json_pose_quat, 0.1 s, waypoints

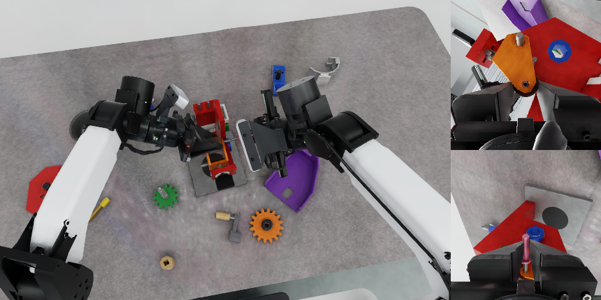R 420 -100 185, 43 43 -80, -86 -9 -51, 8. L 416 -19 186, -15 -89 -43, 85 10 -51, 27. Camera 162 1 748, 38 -6 -92, -16 -99 0
{"right": {"position": [0.420, -0.100, 0.185], "rotation": [0.318, -0.736, 0.596, -0.033], "gripper": 0.008}, "left": {"position": [0.416, -0.019, 0.186], "rotation": [0.208, 0.456, 0.712, -0.493], "gripper": 0.027}}

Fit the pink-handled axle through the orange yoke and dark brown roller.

{"right": {"position": [0.419, -0.092, 0.185], "rotation": [0.320, -0.737, 0.594, -0.031], "gripper": 0.000}, "left": {"position": [0.416, -0.023, 0.186], "rotation": [0.210, 0.459, 0.710, -0.491], "gripper": 0.000}}
